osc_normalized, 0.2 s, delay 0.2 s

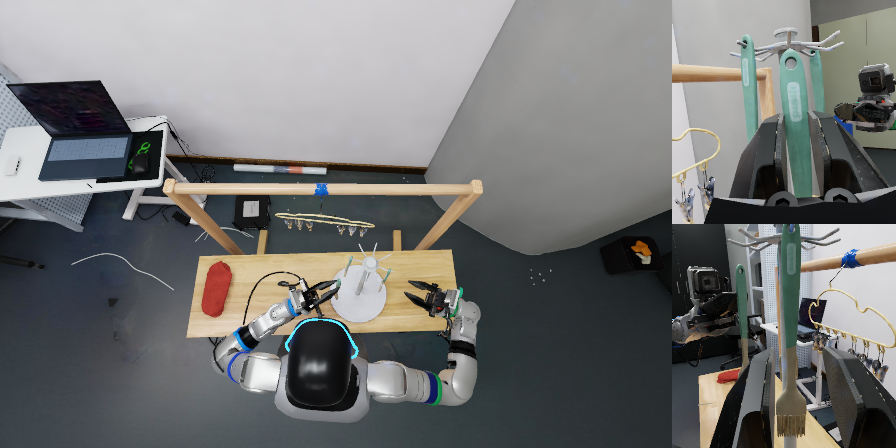R 218 -213 328, 33 91 24, 94 -33 -1, 29. L 210 -13 351, 42 -83 38, -89 -45 0, 15. Camera 62 -15 1161, 37 1 -93, 5 -100 1

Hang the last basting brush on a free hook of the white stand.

[0.000, 0.000, 0.000, 0.000, 0.000, 0.000, 0.28, 0.012, -0.032, 0.069, 0.000, 0.000, 0.000, 1.00]
